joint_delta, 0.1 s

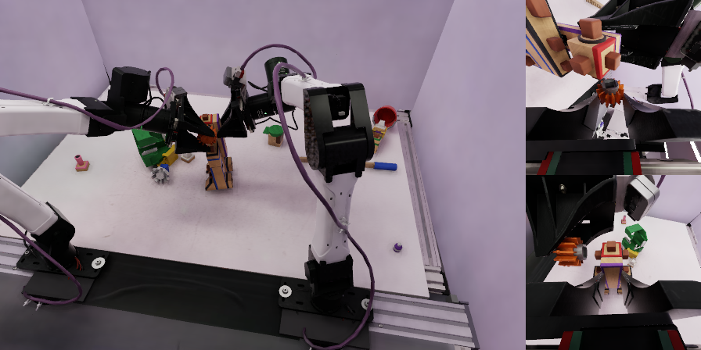R joints 23 104 82 -32 -71 -58, 319 -9 201, -20 95 -25, 97 22 8, 31. L joints -34 75 48 2 37 -71, 238 0 228, 30 -89 -34, 4 -34 94, 44. Camera -346 -219 727, 70 11 -71, 15 -99 0

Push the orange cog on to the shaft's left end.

R500504497496509500488 L472537641243404585489
